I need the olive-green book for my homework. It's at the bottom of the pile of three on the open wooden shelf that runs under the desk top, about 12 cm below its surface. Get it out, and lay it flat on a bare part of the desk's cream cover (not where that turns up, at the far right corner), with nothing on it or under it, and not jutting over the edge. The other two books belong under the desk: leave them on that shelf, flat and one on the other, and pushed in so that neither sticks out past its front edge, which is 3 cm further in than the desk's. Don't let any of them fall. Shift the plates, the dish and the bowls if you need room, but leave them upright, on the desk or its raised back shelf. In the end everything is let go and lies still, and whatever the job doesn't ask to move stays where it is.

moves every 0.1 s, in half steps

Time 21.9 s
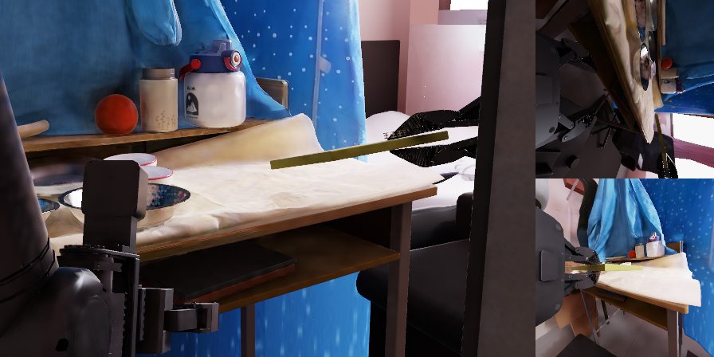C513 R542542469408522532516597480012e632459484 L474578422509538592600499491080e464482336

R462498544499502501490
R450494563
R464492540
R465494539
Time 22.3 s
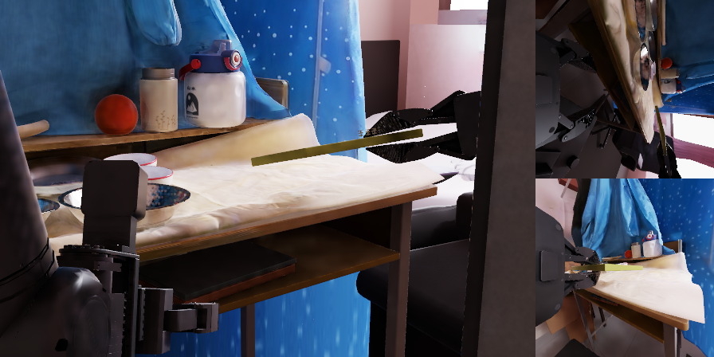C513 R535542478408523533516597480012e630459488 L474578422509538592600499491080e464482336

R457498547499500501490
R450494557
R464490540501502504490
R472494531e499502501
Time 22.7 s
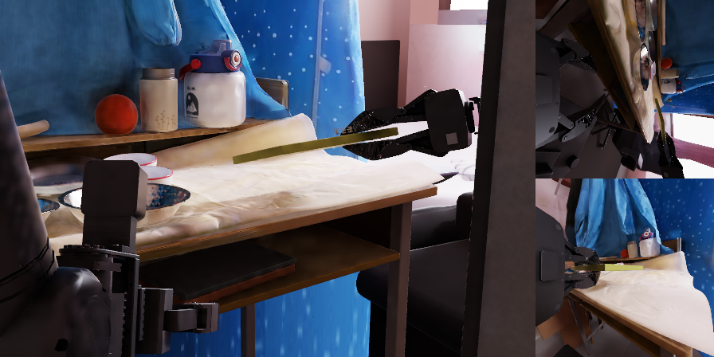C513 R528543487409523534517596479012e628460492 L474578422509538592600499491080e464482336

R472496529
R472494531500500503490
R476494524
R480492520
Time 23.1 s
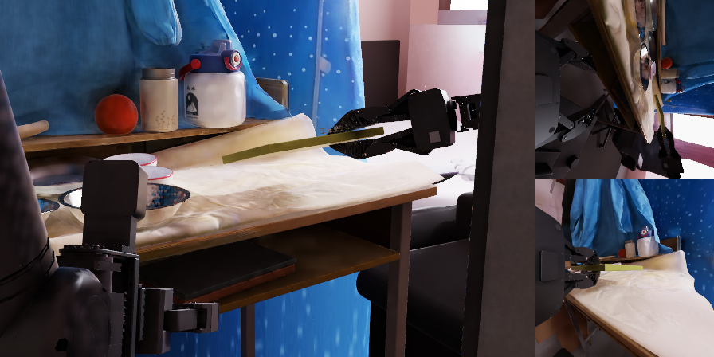C513 R524543492409524534517596478012e628460493 L474578422509538592600499491080e464482336

R483492514
R485494513
R486494511
R489494511
